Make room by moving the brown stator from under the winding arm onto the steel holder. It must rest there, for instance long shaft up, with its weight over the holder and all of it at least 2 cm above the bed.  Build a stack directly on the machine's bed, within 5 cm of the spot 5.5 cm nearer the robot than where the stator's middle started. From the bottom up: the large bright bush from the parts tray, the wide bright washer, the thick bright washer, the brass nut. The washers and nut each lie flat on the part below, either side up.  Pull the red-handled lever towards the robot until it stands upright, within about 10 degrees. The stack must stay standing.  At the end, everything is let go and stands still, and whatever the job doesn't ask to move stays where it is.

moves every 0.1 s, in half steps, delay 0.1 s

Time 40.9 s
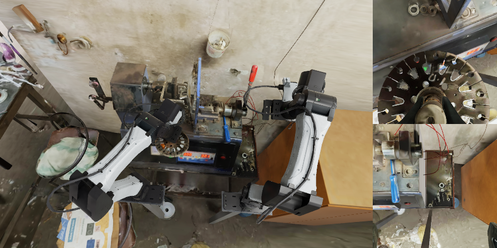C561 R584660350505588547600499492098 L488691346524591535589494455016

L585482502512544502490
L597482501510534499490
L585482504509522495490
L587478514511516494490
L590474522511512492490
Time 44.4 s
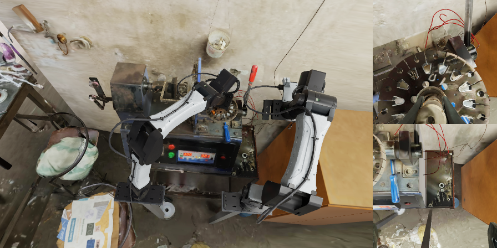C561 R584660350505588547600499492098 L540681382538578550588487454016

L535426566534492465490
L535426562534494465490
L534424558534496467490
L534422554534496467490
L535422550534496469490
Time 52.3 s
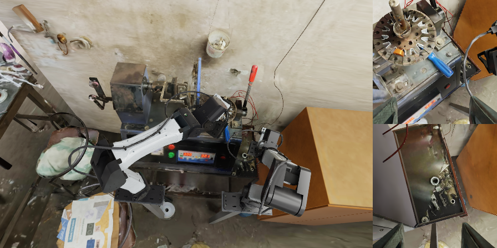C561 R590736346518585549594499467051 L531675351548574546575491435065

R510538511508504497500 L414624463486512532500
R506540501 L414624463485510534500
R506544503 L410612460486510530500
R510518515510504497500 L437606468486510530500
R510534513508502497500 L415624467484510532500
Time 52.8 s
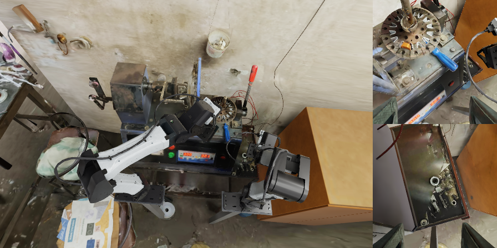C561 R590745347518585550594499466051 L521676348552571548573492432065

R509544509508502497500 L405624469486510530500
R509534507508502497500 L415622469484508530500
R507538507508502497500 L414618465484510528500
R510514517512502496500 L441614470482510529500
R508532515510502497500 L422626474482506529500
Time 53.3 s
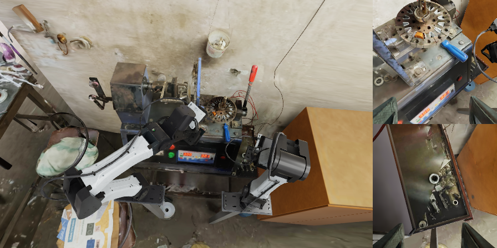C561 R591752346518585549594499466051 L510678347553568551573494432065

R508542511508502497500 L412626476483502526500
R505534507506502497500 L422624476481502527500
R505536509508502497500 L422620474483502523500
R508514515512502496500 L448616475479506523500
R508532513508502497500 L429626480479502523500
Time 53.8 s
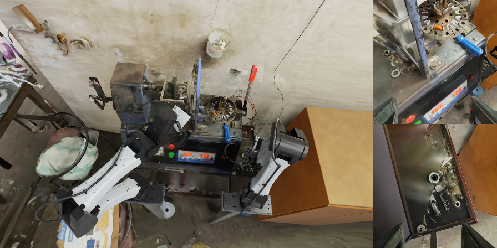C561 R591762346518585549594499466051 L497681348552563558576497435065

R508542513508502497500 L423626480481502521500
R508556513508502497500 L405630485480498517500
R508538513508502497500 L434622477478504517500
R511530521512502496500 L444620475476508513500
R514530526513502494500 L444622475477512509500
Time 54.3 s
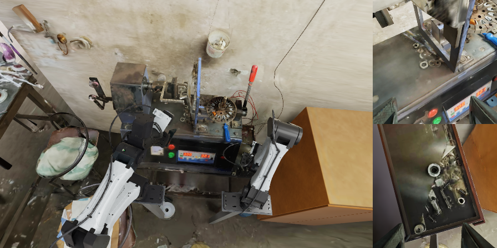C561 R591772346518585549594499466051 L482682350548556567581502441065

R511548521510502497500 L421632481477504507500
R505536509506502497500 L450622473475510506500
R508532511508502497500 L464614471474516500500
R508532517510502497500 L464612471477518495500
R508548511506502497500 L438618476477508491500
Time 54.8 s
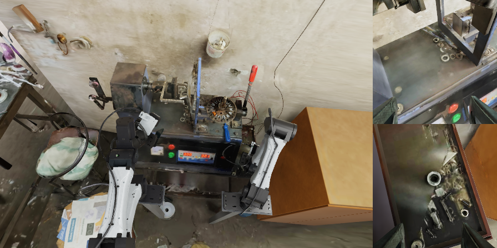C561 R592780349519583552594499466051 L465687353540553575585508448065

R505536503 L470614470474514489500
R505532507 L480608470478518485500
R505536507506502499500 L478602473481518480500
R505548505 L458604475483510476500
R502540500 L480600472481512476500
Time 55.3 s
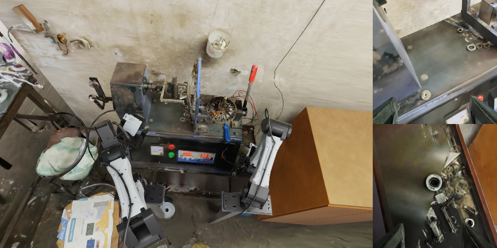C561 R593789352520582554594499466051 L448693355535552577588510453065

R504530499 L500588470486514474500
R504524501 L508580469488514473500
R504526501 L504576469488510471500
R501526496500502500500 L510576468486510472500
R501522494 L518570469486510472500
